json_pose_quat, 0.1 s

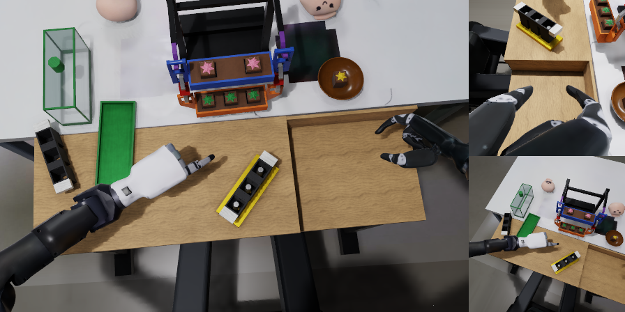R 426 -279 171, -5 74 -67, 100 5 -2, 40, tips -4 92 169, -5 149 186, -15 93 120, -33 96 122, -55 97 120. L 427 91 99, 37 -47 -80, 19 -81 56, 72, tips -2 95 161, -2 189 162, 8 104 106, 27 105 107, 46 109 109. Camera 223 20 1014, 23 -2 -97, -7 -100 0
{"right": {"position": [0.426, -0.279, 0.171], "rotation": [0.302, -0.632, -0.659, -0.274], "gripper": 0.040, "thumb": [-0.004, 0.092, 0.169], "index": [-0.005, 0.149, 0.186], "middle": [-0.015, 0.093, 0.120], "ring": [-0.033, 0.096, 0.122], "little": [-0.055, 0.097, 0.120]}, "left": {"position": [0.427, 0.091, 0.099], "rotation": [0.275, 0.938, 0.145, 0.154], "gripper": 0.072, "thumb": [-0.002, 0.095, 0.161], "index": [-0.002, 0.189, 0.162], "middle": [0.008, 0.104, 0.106], "ring": [0.027, 0.105, 0.107], "little": [0.046, 0.109, 0.109]}}

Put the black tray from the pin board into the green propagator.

{"right": {"rotation": [0.302, -0.632, -0.660, -0.273], "gripper": 0.046}, "left": {"position": [0.417, 0.073, 0.107], "rotation": [0.273, 0.933, 0.084, 0.218], "gripper": 0.079, "thumb": [-0.002, 0.096, 0.161]}}
